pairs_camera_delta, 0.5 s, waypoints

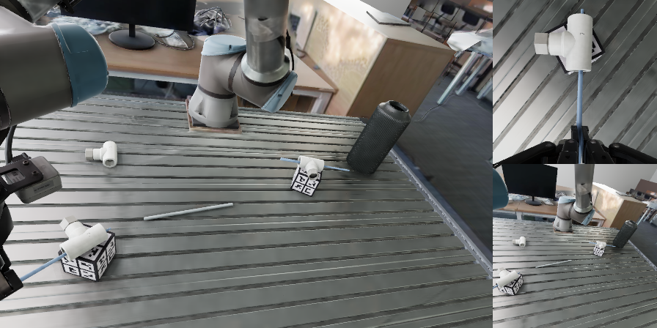R -311 154 384, -23 73 64, 74 56 -37, 5. Camera 519, 23 -73 -64

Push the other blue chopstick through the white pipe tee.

position x=+35 y=-22 z=+37 grip=-5
